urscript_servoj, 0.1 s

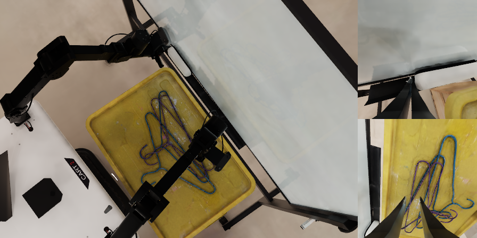R joints 9 130 112 -68 5 88, 448 -240 30, 4 -6 -100, -98 -19 -3, 28. L joints -11 143 95 13 4 3, 619 170 -29, 78 -22 -59, -27 -96 0, 0. Camera 279 -311 1304, 13 16 -98, 77 -64 0
servoj([0.1511, 2.2695, 1.9507, -1.1922, 0.0880, 1.5435]) # right
rq_move(175) # right
servoj([-0.1935, 2.4947, 1.6550, 0.2290, 0.0737, 0.0449]) # left
rq_move(255) # left

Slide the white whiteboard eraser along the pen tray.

servoj([0.1020, 2.3850, 2.1085, -1.2965, 0.0219, 1.6755]) # right
rq_move(186) # right
servoj([-0.2628, 2.5183, 1.7027, 0.1977, 0.0242, 0.0064]) # left
